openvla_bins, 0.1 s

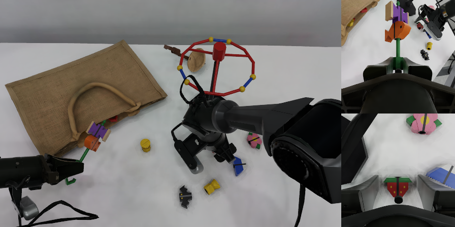R 126 85 753, 30 35 89, 52 72 -46, 60. L -213 120 632, 77 4 64, 63 7 -77, 17. Camera 698, -2 -54 -84

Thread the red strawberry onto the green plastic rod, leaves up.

129 128 128 128 128 128 144 128 128 128 128 128 128 2
